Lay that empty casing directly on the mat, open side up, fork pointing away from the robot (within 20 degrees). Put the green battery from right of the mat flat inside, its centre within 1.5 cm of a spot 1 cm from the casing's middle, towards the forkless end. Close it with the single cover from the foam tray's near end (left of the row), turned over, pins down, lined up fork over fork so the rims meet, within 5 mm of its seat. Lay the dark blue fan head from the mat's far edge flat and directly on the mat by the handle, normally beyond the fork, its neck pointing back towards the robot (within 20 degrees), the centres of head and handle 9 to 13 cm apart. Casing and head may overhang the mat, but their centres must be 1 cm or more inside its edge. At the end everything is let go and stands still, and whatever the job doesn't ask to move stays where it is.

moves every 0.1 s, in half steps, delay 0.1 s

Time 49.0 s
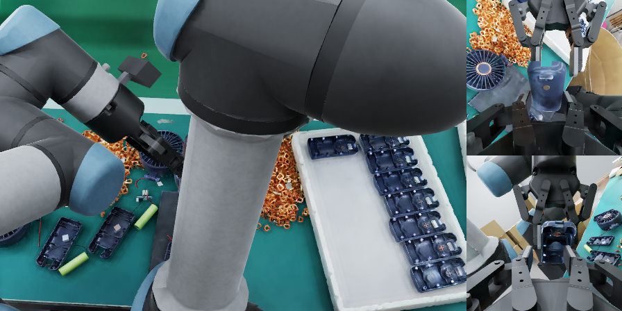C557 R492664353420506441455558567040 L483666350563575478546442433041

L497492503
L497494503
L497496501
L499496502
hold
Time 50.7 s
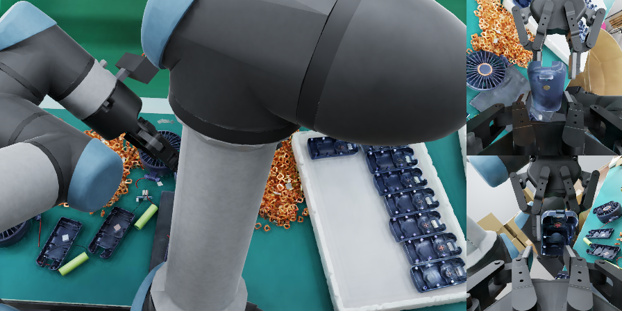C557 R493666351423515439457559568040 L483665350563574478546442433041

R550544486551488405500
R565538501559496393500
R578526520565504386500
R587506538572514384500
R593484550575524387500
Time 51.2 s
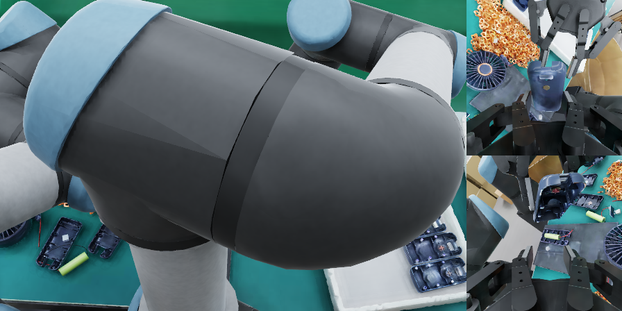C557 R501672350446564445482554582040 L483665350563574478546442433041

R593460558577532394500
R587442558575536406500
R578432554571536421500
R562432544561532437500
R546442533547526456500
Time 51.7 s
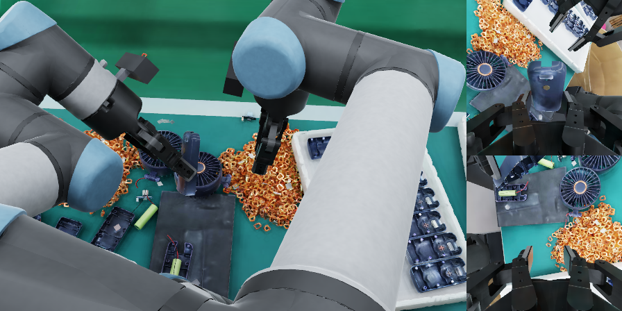C557 R514667357485597482516520597040 L483665350563574478546442433041

R529460522532518472500
R517474512520510483500
R508486507511506491500
R503492503506502495500
R502496501
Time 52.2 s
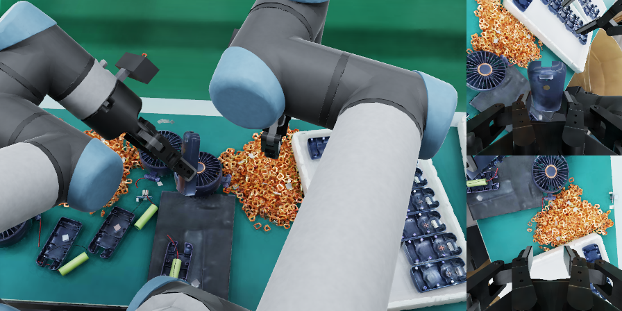C557 R518661361500600499526501597040 L483665350563574478546442433041

hold
hold
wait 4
L501504498497498501490
L503518490489496509490
L507536479478492518490
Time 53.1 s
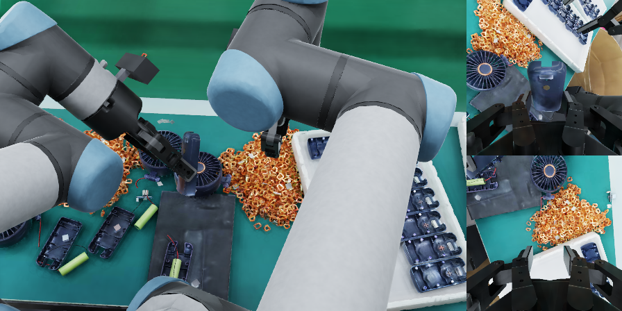C557 R518661361500600500526500597040 L483665350563575478546442433041

L509556463465488533490
L510576447452482546490
L509590432445478560490
L504600420441474574490
L495604408442472585490
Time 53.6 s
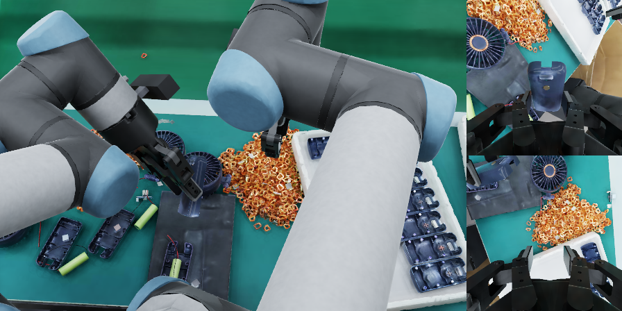C557 R518661361500600500526500597040 L484674344551580467561440448041

L486602403446470592490
L475596404453470596490
L468584408461472597490
L463572417471474594490
L462558427479480586490
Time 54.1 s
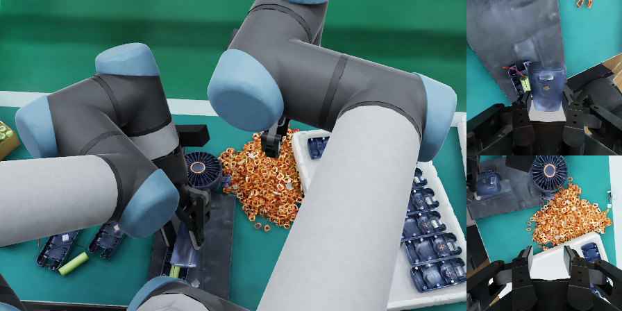C557 R518661360500600500526500597040 L482689330518584449590465474041

L466544441487484574490
L473530458493488555490
L483518474497492537490
L492510487498496520490
L495504494499498510490
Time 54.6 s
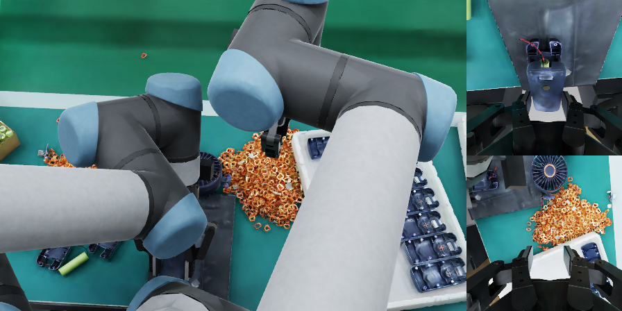C557 R518661360500600500526500597040 L477696321493582444598497483041

hold
hold
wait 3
L503500505
L501504509
L501506511
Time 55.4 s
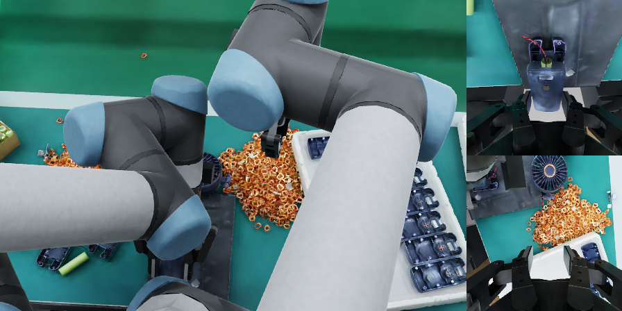C557 R518661361500600500526500597040 L477697321490582443599500483041

L500508513
L500508513
L500508513500502500490
L501508511
L501508511
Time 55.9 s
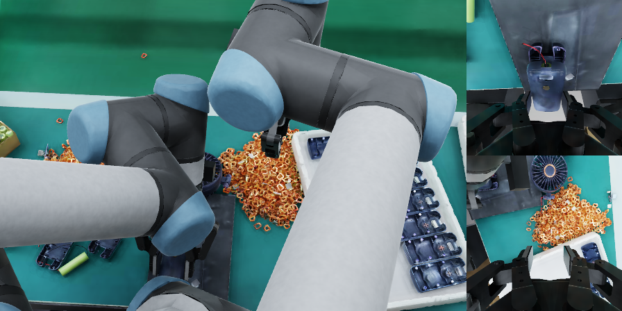C557 R518661361500600500526500597040 L477697322490582443599500483041

L499508510
L500506508
L500506508
L500506506
L498506506
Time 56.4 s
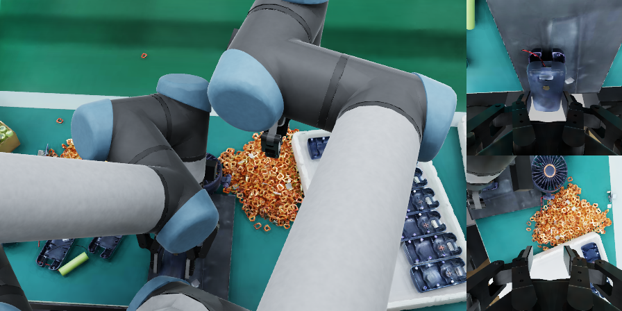C557 R518661361500600500526500597040 L477698323489582443598500482041

L499508504
L499508504
L499508504
L499510504
L497510503
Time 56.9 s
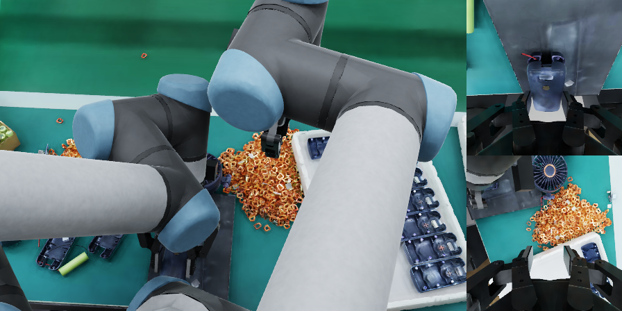C557 R518661361500600500526500597040 L477699324489582443598500482041

L497510501
L497508501
L496506501
L496504501
L496504501
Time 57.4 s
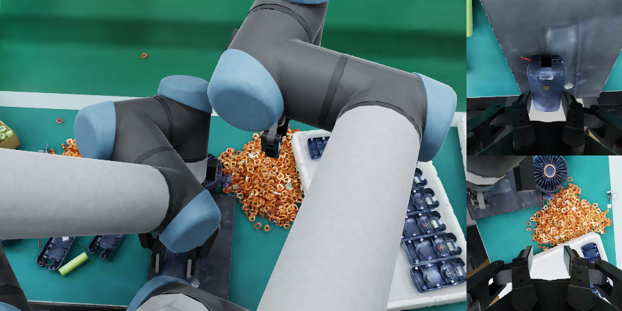C557 R518661361500600500526500597040 L477700324490582444598500482041

L496502499
hold
hold
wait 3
L500500500500502500517
L500500500500502500517
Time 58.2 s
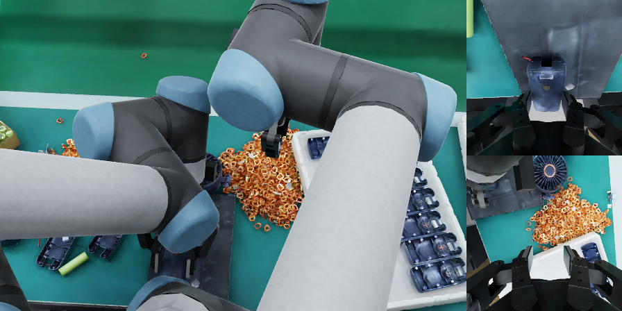C557 R518661361500600500526500597040 L477701324490582444598500482041

L500490500500502500517
L500480500500500500517
L500470500500500500517
L502462501
L502468501
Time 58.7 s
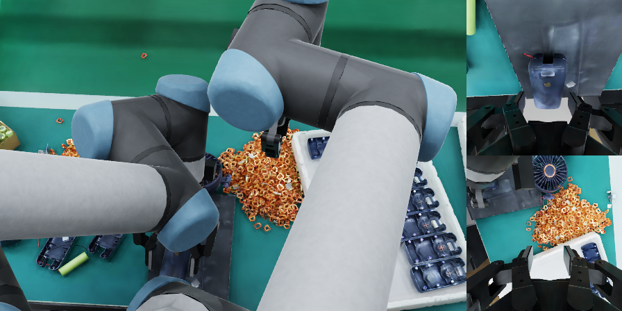C557 R518661361500600500526500597040 L477699324489582443598500482058

L504476501
L504484501
L504490501
L504492501
L504494501
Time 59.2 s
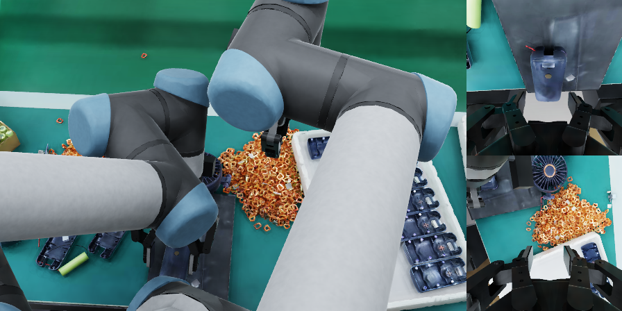C557 R518661361500600500526500597040 L476696324489582443598500482058

L504494501
L504496501
hold
hold
hold
